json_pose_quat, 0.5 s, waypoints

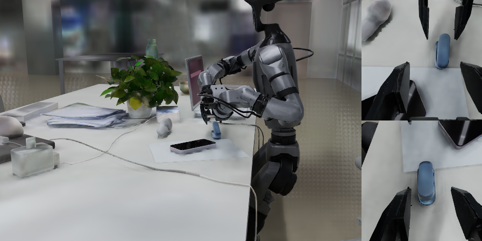R 194 -1 63, -26 53 -81, 94 32 -9, 47. L 180 82 90, 35 -78 -52, -91 -42 1, 60. Camera 25 1381 373, 20 -95 -22, -98 -21 0
{"right": {"position": [0.194, -0.001, 0.063], "rotation": [0.276, -0.565, -0.764, -0.143], "gripper": 0.047}, "left": {"position": [0.180, 0.082, 0.090], "rotation": [0.271, 0.734, -0.468, 0.411], "gripper": 0.060}}

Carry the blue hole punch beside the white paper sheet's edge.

{"right": {"position": [0.194, -0.003, 0.081], "rotation": [0.278, -0.561, -0.757, -0.187], "gripper": 0.048}, "left": {"position": [0.175, 0.055, 0.075], "rotation": [0.278, 0.723, -0.502, 0.385]}}
